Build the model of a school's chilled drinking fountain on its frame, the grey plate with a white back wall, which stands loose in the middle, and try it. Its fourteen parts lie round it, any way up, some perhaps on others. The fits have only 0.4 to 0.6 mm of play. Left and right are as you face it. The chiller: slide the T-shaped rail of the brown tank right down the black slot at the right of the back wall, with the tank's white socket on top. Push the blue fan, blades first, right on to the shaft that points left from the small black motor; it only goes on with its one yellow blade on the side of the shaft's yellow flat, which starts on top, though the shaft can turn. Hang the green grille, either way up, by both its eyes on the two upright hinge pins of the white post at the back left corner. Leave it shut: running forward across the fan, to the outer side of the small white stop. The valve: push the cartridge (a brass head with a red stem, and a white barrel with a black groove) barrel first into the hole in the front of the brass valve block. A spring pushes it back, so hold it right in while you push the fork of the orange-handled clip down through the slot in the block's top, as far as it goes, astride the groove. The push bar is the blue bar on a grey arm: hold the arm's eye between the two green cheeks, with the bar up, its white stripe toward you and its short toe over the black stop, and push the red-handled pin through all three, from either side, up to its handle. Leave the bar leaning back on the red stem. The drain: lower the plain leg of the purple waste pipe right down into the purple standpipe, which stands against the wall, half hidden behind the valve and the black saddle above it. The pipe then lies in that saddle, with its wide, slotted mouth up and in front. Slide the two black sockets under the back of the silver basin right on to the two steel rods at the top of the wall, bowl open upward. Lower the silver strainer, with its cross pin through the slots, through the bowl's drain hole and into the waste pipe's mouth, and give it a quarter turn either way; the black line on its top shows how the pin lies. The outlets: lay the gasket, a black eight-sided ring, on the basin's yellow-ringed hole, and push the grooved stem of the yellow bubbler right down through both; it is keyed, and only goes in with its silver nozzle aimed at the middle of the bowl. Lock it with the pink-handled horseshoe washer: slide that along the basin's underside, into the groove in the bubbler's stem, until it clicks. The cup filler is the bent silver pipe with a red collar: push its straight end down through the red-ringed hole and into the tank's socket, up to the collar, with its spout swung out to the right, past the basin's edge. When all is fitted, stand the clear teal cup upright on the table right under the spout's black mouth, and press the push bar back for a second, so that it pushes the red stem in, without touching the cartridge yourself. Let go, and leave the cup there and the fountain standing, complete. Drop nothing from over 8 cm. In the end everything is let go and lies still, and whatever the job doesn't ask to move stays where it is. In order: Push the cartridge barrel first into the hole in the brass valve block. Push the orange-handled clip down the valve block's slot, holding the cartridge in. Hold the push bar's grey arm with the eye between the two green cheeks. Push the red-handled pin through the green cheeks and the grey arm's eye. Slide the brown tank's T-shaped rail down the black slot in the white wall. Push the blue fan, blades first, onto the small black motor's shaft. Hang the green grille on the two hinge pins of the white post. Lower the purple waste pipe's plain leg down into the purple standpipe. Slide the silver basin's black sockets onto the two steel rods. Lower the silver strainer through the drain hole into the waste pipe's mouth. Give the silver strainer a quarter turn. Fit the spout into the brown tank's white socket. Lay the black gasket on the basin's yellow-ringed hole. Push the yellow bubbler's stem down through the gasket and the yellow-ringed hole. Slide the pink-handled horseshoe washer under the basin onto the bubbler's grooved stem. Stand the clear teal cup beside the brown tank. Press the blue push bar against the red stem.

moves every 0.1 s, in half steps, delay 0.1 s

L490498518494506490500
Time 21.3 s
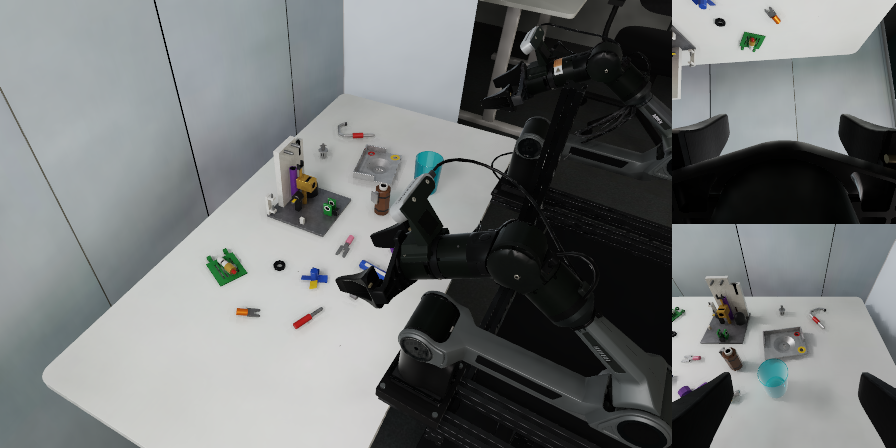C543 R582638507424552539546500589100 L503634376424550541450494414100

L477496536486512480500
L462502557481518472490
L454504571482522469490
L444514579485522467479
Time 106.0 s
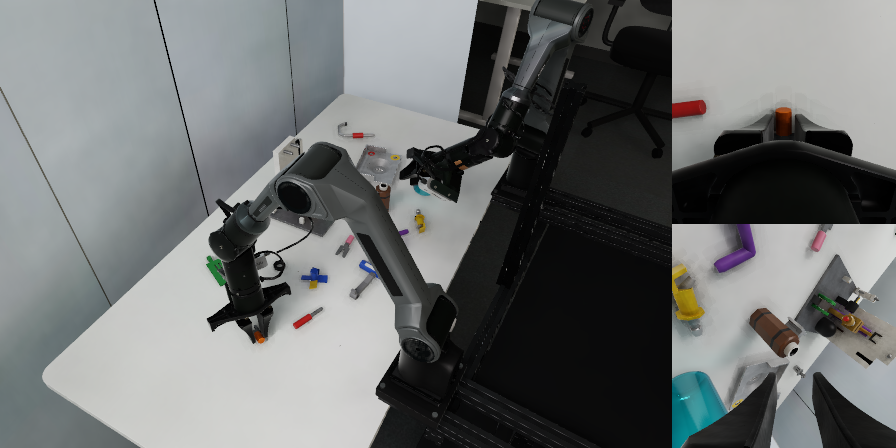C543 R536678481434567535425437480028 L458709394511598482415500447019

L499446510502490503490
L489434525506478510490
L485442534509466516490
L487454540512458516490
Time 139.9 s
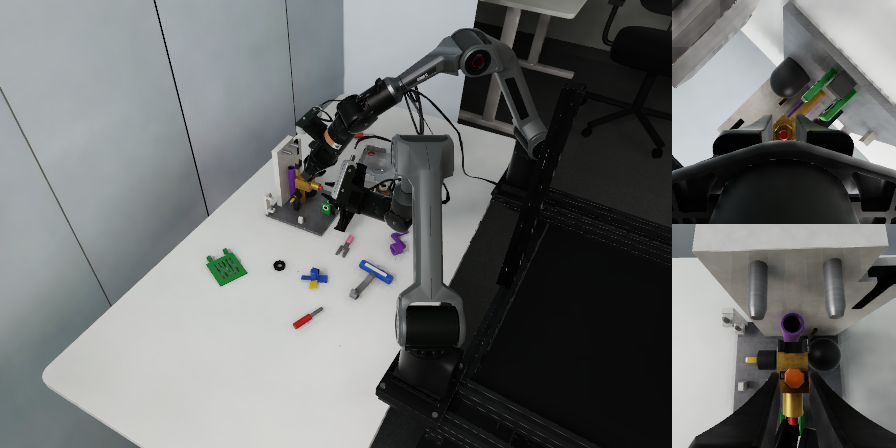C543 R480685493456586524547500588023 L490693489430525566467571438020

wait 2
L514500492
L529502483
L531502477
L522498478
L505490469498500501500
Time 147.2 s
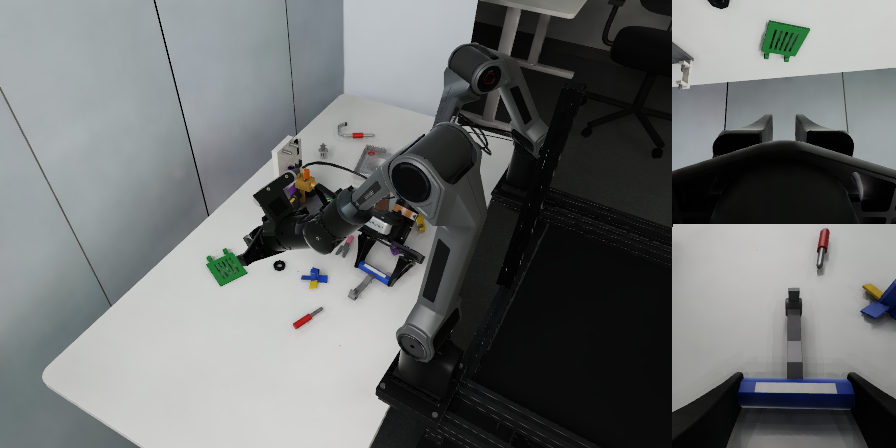C543 R516708433456571445422500563080 L455668423437558551437499422020

hold
hold
hold
R502484499 L493510483498490489500
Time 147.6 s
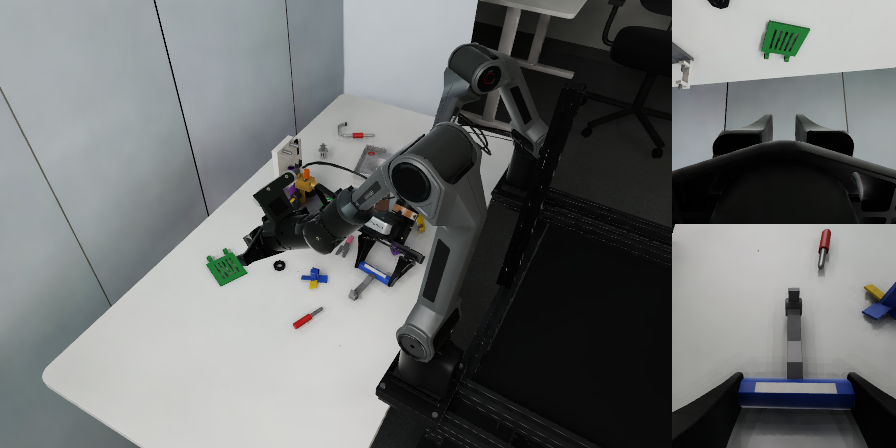C543 R516708433456571445422500562080 L455668423437558551437499422020

R502468496 L485522470496480477500
R507462496 L483536452495468459500
R512466497 L485544442496460449500
R533482485 L493548437496456442500
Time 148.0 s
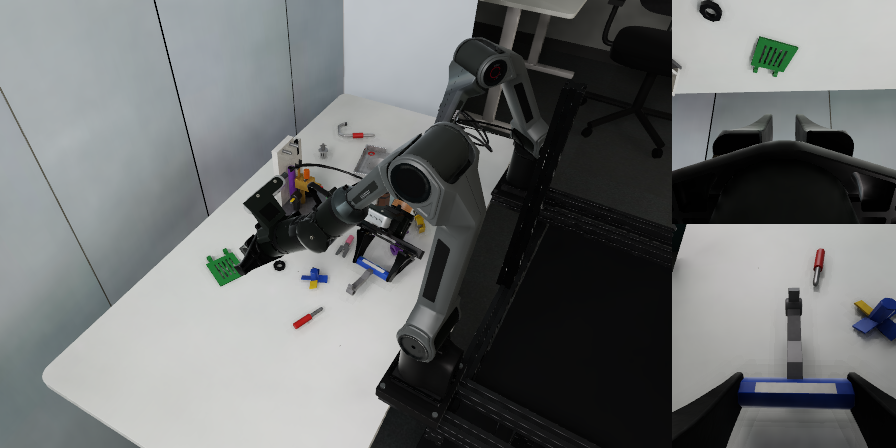C543 R515703432454569443422500563080 L453672418440567543446505416020

R550492475504498495490 L500550437496454442500
R563502470504498495490 L512546442499454438500
R564506472 L522544446500454437500
R557508478 L531540454502454436505
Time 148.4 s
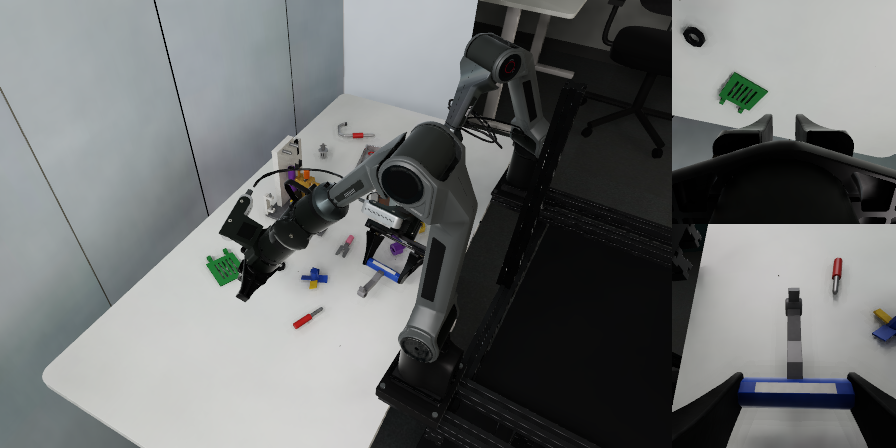C543 R521700427456569443421501562080 L453680407455585527472515405020

R549508485 L538538462504454435505
R531504493 L545534469506456434500
R518502499 L550530475506456434500
R510500501 L554524485508458435500
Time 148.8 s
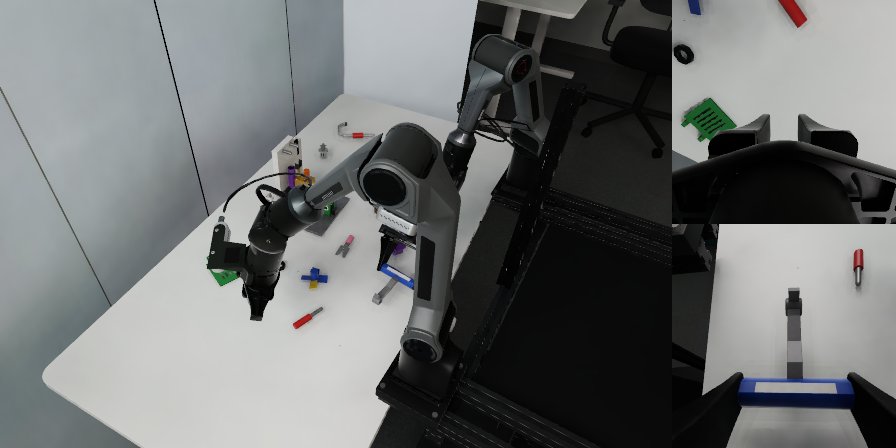C543 R527701425456570444422501562080 L459686400480596519503520402025

R508502502 L555520491510458434500
R509502504 L553516499512460433505
R509502504 L552512506513462432505
R508502502 L552510514516464433500
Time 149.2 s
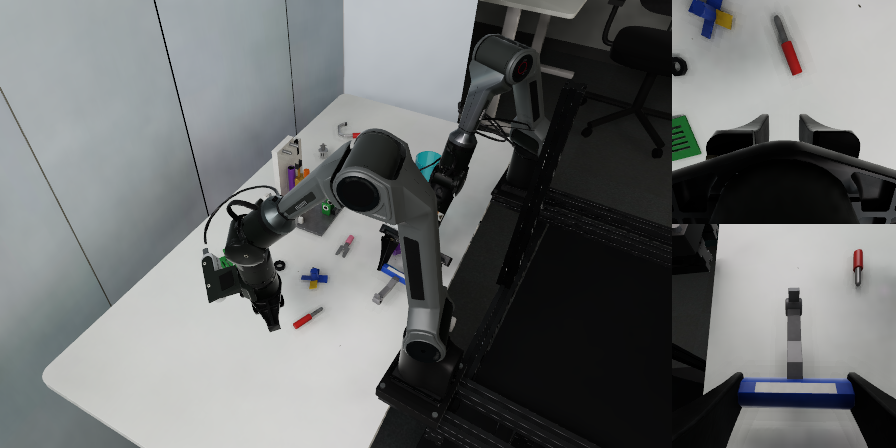C543 R528701425456570444422500562080 L466691398509597522533518407028

R504502500 L551506519518466432500
R503500501 L546508524520470435500
L540508525520474440500
L536512525521480448500
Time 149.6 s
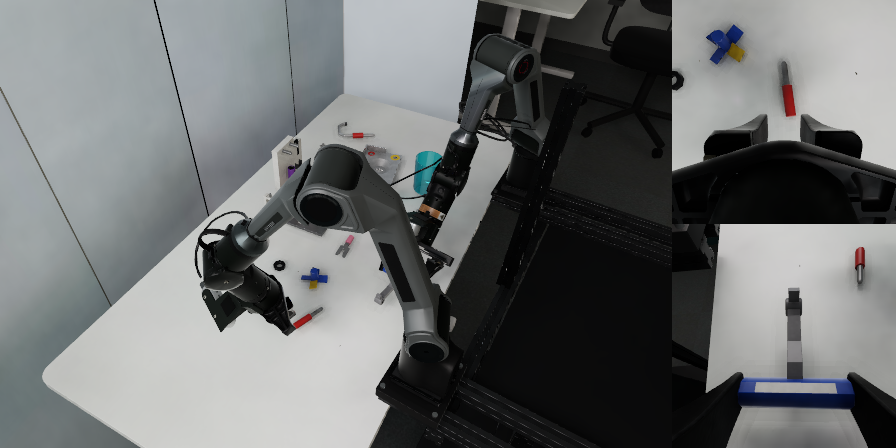C543 R529701425456570444422500562080 L473694399537587533555509417029

L530514524519484457500
L525514520516492468500
L521512516512498477500
L514502513510500485500
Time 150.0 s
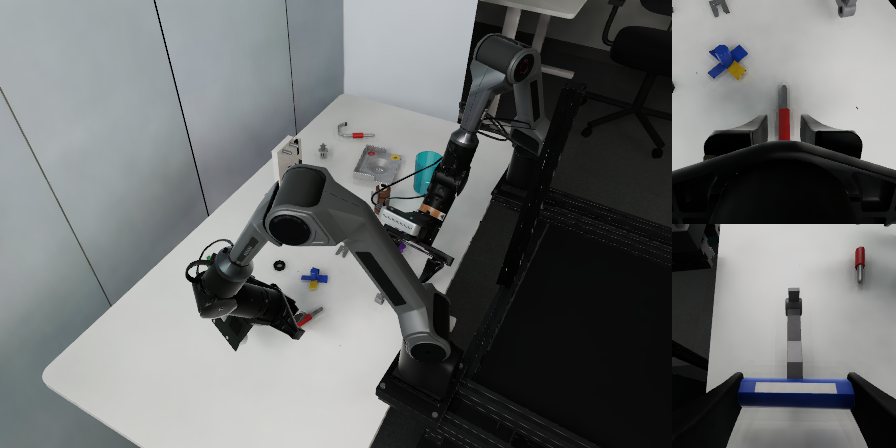C543 R529701425456570444422500562080 L477699402551575543563501422029

L508492509508500490500
L503486510507500496500
L502486508507502496500
L502486508507502496500
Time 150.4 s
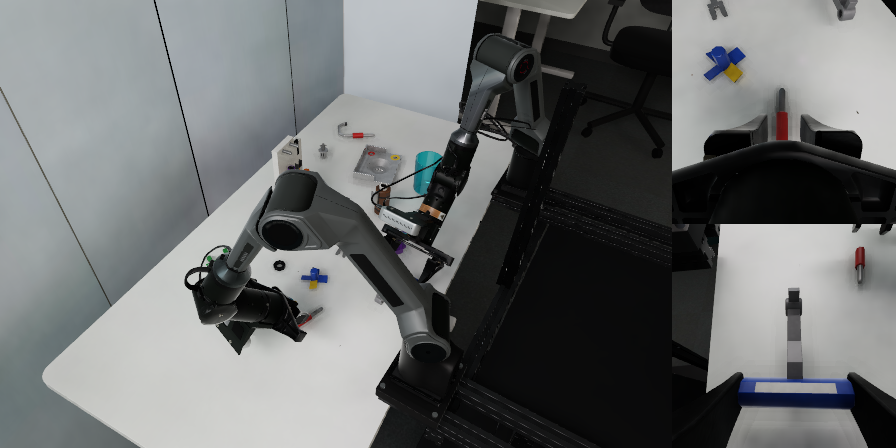C543 R529701425456570444422500562080 L478700402553573544563500423029

L502486508507500496500
L504490507
L502494503
L501496502
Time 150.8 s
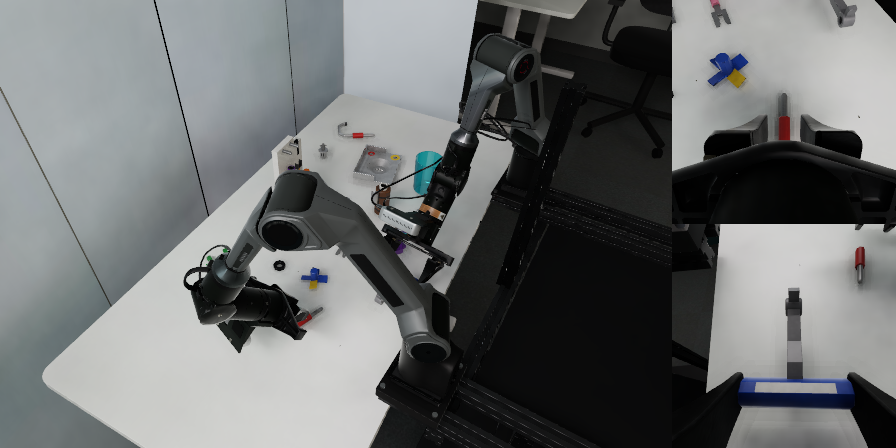C543 R529701425456570444422500562080 L479699403554571546563501423029

hold
hold
hold
L500516500
L499530498
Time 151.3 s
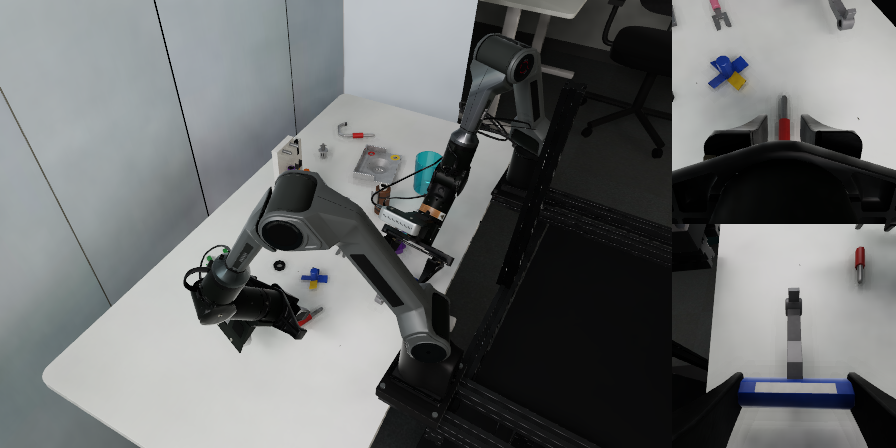C543 R529701425456570444422500562080 L479698403555570546563501423029

L497536499
L495532499
L493528500
L495526499
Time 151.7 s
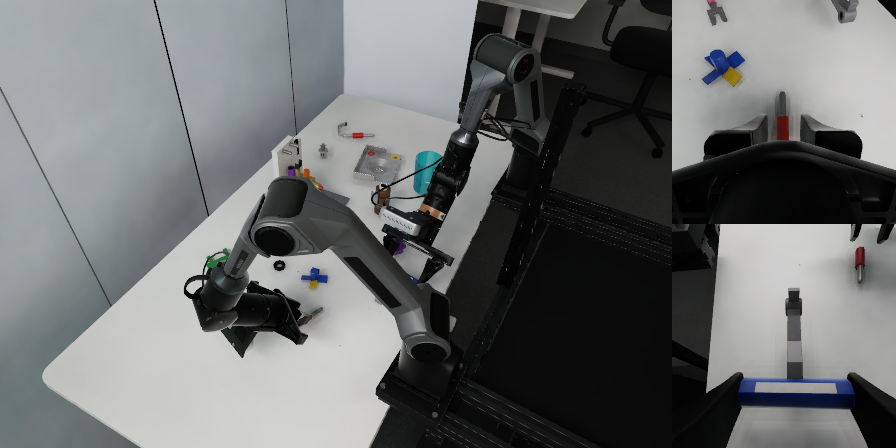C543 R529701425456570444422500562080 L479702403556569546563501422029

L495526499
L495524499
L495524499
L495524499
